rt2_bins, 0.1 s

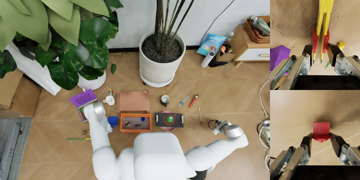R 313 -753 27, 27 -40 -87, 82 58 -1, 37. L 286 467 21, 2 51 -86, -100 5 0, 26. Camera 44 59 1506, 41 0 -91, -5 -100 -2

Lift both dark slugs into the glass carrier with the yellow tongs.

0 128 128 141 128 128 128 255 128 128 141 128 128 128 194
